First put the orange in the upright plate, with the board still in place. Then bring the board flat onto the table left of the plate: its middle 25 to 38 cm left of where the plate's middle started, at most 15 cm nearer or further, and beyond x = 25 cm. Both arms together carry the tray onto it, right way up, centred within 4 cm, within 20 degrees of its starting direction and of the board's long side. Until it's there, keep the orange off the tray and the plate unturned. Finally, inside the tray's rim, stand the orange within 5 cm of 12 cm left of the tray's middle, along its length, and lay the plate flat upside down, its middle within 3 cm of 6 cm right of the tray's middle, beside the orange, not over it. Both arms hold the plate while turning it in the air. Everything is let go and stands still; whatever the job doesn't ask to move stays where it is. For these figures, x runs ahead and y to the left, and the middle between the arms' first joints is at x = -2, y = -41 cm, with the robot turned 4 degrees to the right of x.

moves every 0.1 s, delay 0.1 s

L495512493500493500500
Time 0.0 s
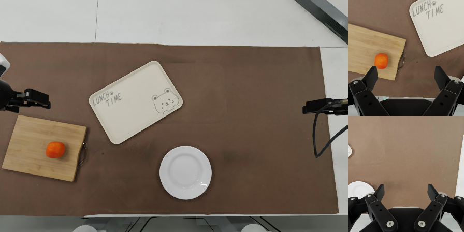C581 R603628274497600507600503495088e604582152 L403638277504600495599496511088e400585162

L489524485500487501500
L487527483501485501500
L484531476502482501500
L483531470502480502500
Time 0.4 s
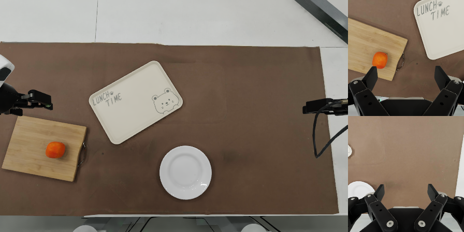C581 R603628274497600507600503495088e604582152 L400646276504600494597497523088e399584160

L485525470502482502500
L484527468503481502500
L483530468503480502500
L484527471503482502500
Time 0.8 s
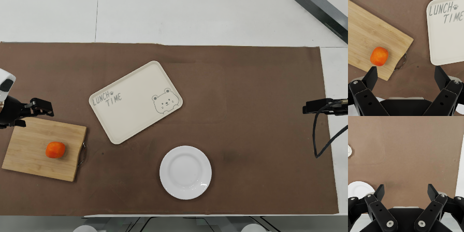C581 R603628274497600507600503495088e604582152 L396655270504600495591499541088e399583154

L483529470503481502500
L483530469503480502500
L485526472503482502500
L484528471503481502500
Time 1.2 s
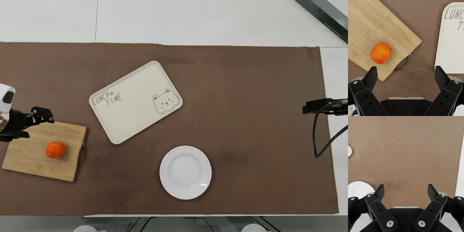C581 R603628274497600507600503495088e604582152 L392665263504600496582499557088e400582148

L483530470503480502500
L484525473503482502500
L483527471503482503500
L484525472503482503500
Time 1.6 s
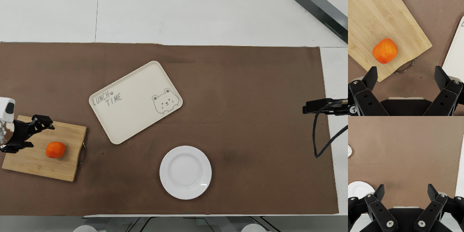C581 R603628274497600507600503495088e604582152 L387675257503600497571500570088e400581143

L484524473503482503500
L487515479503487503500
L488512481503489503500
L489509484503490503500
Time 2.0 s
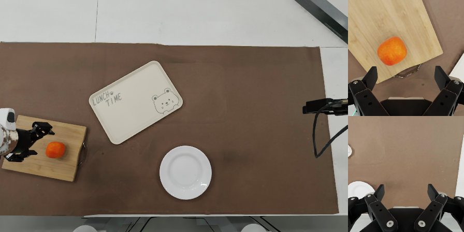C581 R603628274497600507600503495088e604582152 L384682252503600497560500580088e401581140

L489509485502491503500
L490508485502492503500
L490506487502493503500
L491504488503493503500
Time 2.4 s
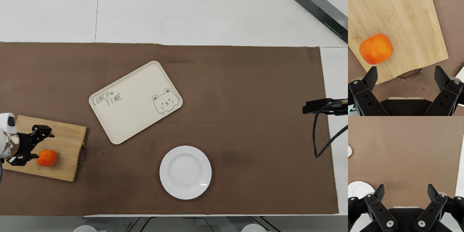C581 R603628274497600507600503495088e604582152 L383686250503600497554501584088e401581139

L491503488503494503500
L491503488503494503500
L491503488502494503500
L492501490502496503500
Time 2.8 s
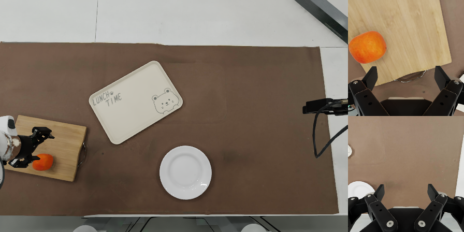C581 R603628274497600507600503495088e604582152 L382688248503600498550500587088e401581139

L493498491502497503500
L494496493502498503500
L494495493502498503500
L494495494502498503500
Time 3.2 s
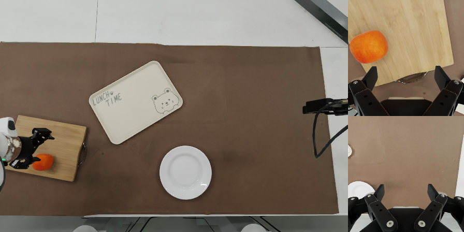C581 R603628274497600507600503495088e604582152 L382689248503600498548501587088e401581138

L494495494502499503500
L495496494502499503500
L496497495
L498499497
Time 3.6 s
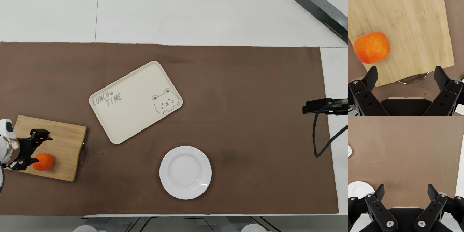C581 R603628274497600507600503495088e604582152 L380688246501600499547500588088e401581136

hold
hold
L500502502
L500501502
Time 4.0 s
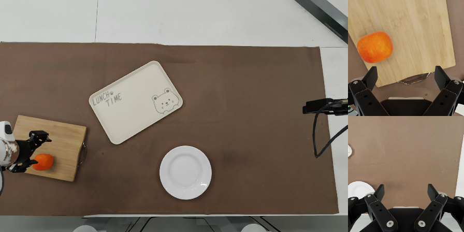C581 R603628274497600507600503495088e604582152 L380688245500600500547500588088e402581134

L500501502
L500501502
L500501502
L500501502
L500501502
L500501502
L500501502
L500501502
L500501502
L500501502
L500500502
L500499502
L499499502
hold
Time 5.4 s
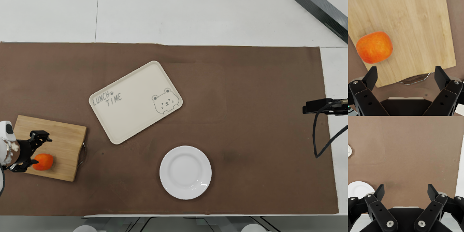C581 R603628274497600507600503495088e604582152 L380688246500600500547500588088e402581135

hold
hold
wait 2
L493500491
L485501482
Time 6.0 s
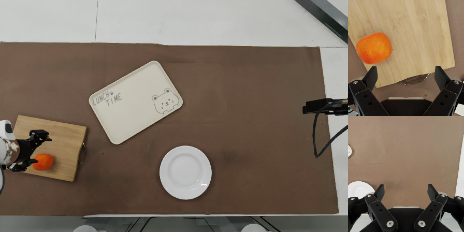C581 R603628274497600507600503495088e604582152 L380688246500600500547500588088e402581135

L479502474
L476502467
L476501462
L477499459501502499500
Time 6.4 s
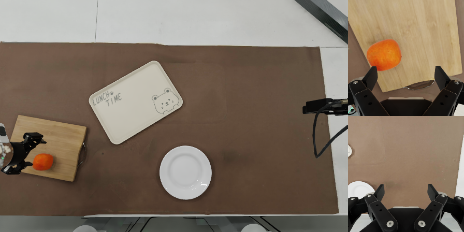C581 R603628274497600507600503495088e604582152 L372690242499600498545502589088e402582134

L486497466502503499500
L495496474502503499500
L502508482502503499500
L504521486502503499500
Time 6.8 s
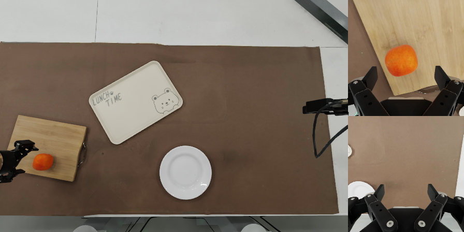C581 R603628274497600507600503495088e604582152 L368690236500600499545501589088e402582130

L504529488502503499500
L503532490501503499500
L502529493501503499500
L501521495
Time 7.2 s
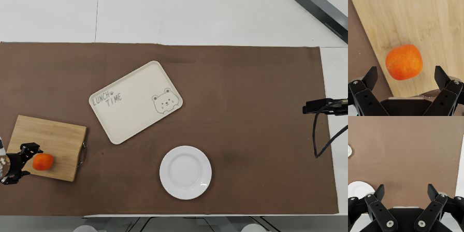C581 R603628274497600507600503495088e604582152 L368697234500600499545501589088e402582131

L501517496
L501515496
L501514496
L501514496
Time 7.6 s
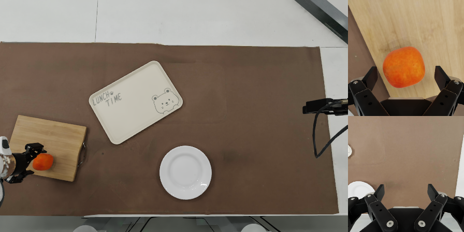C581 R603628274497600507600503495088e604582152 L368701234500600499545501589088e401581134

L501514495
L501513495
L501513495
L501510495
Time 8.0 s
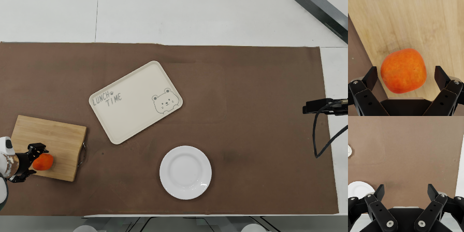C581 R603628274497600507600503495088e604582152 L368705234500600499546501589088e401581135

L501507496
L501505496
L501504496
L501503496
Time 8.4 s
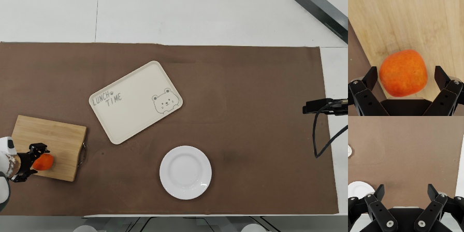C581 R603628274497600507600503495088e604582152 L368706234500600499546501589088e400581136

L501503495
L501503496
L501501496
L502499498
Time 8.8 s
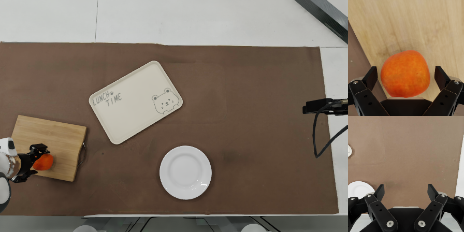C581 R603628274497600507600503495088e604582152 L368707234500600499547501588088e400581136

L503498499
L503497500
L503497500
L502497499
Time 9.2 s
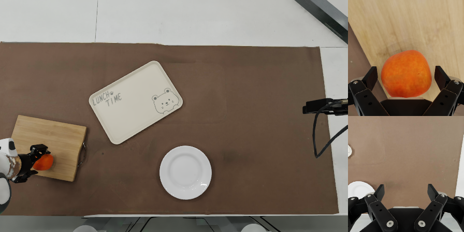C581 R603628274497600507600503495088e604582152 L368707234500600499548501588088e400581136

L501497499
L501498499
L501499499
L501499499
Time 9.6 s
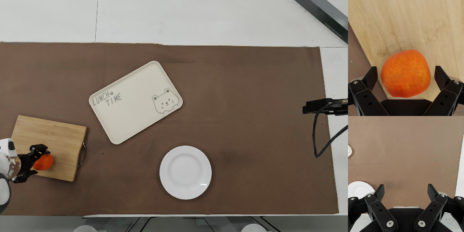C581 R603628274497600507600503495088e604582152 L368706234500600500548500588088e400581135

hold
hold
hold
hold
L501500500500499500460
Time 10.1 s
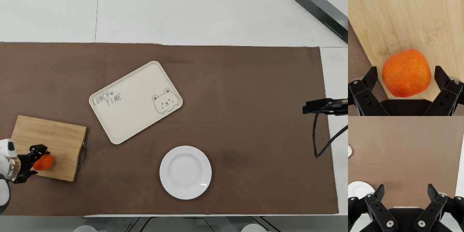C581 R603628274497600507600503495088e604582152 L368706233500600500548500588088e400581135

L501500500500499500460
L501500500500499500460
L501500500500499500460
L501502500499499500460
